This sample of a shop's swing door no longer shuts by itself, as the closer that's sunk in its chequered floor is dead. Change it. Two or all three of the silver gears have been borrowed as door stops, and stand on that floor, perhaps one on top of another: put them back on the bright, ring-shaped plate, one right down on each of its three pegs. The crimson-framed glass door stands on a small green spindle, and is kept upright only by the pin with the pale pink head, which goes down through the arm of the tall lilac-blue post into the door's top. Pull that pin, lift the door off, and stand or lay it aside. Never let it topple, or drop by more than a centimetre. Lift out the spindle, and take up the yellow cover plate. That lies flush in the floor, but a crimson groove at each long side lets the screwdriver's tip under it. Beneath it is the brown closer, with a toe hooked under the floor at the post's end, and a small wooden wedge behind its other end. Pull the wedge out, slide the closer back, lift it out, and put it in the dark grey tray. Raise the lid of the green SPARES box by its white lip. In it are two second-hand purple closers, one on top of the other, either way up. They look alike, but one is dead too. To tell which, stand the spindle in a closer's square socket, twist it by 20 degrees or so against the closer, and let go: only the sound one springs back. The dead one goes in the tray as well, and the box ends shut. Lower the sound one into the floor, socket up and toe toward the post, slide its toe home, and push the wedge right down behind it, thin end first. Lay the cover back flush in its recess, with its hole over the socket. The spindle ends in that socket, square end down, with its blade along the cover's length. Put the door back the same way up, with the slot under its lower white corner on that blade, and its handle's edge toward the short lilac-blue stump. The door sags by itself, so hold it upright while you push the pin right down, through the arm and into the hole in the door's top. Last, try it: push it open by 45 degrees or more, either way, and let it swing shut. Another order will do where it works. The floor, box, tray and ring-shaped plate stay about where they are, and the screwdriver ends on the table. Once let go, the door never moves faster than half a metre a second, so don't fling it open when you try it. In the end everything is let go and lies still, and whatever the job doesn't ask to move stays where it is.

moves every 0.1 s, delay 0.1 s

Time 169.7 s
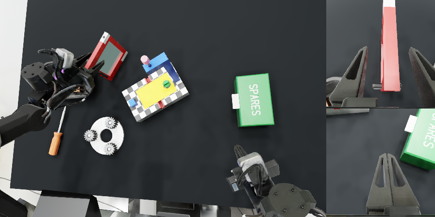C576 R514640242466558574591501541000 L412648309545548576586500449049

hold
hold
R500500500500500500540 L500499500501500500460
R500500500500500500540 L500500500501500500460
R500500500500500500540 L500500500500500500466
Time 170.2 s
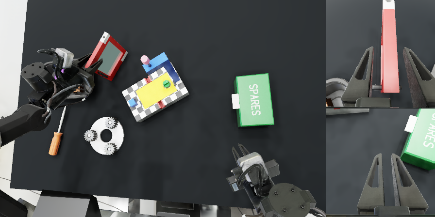C576 R514640242466558574591501541020 L412647310545547576586500449025

R500500500500500500529 L500501499500500500485
R500500500500500500516 L500501500500500500487
R500500500500500500506 L500501500500500500487
L500501500500500500487
